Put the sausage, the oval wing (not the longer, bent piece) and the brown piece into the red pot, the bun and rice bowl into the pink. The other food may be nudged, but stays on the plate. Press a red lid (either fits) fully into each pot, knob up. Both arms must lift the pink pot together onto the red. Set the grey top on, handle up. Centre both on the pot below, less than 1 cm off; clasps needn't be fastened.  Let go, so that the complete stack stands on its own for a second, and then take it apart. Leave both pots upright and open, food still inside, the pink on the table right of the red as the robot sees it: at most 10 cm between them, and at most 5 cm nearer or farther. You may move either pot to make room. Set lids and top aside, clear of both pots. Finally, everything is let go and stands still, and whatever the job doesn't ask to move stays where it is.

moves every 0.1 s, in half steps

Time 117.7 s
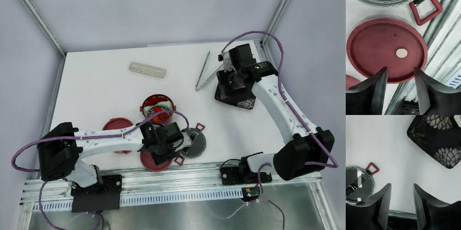C562 R549673364485587547596501529037 L483709310521597508539499408043

L508512503
L508514501
L506516500
L502516500
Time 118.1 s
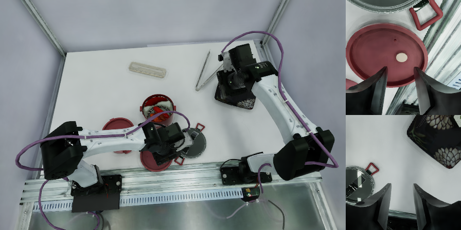C562 R549673364485587547596501528037 L485711311522597508539499408043

L498520498
L494524496
L490526493
L488528493
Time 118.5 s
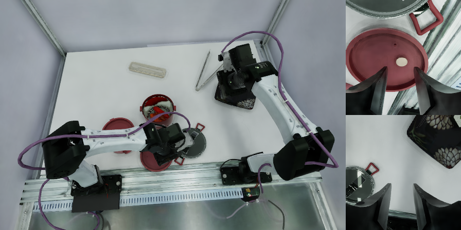C562 R549673364485587547596501528037 L486713311523597508539499408043

L490528493
L490528493
L490528493
L490528493
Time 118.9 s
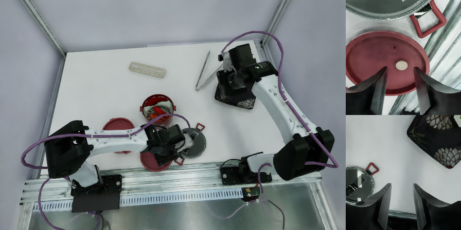C562 R549673364485587547596501528037 L486715311523597508539499408043

L490526493
L490522493
L488516493
L490512493
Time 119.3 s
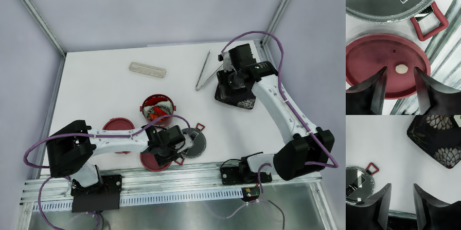C562 R549673364485587547596501528037 L486717311523597508539499408043

L488512493
L486512493
L486512493
L486512493
L487512491
L486512493
L487512491
L487512491
L487512491
L486512493
L486512493
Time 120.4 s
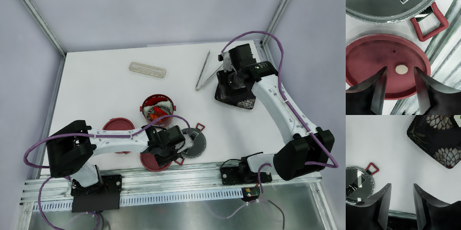C562 R549673364485587547596501528037 L486717311523597509539499408043

L488510493
L490508493
L490508493
L490506495
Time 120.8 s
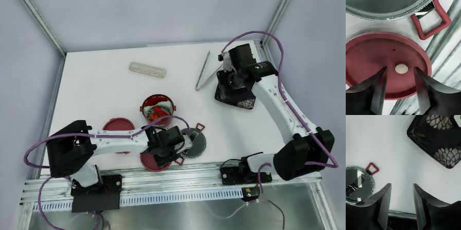C562 R549673364485587547596501528037 L485718311522597508539499408043

L494504496
L496504496
L496502496
L496504496
L496502496
L496504496
L496502496
L494508496
L494514496
L492518495
L492520495
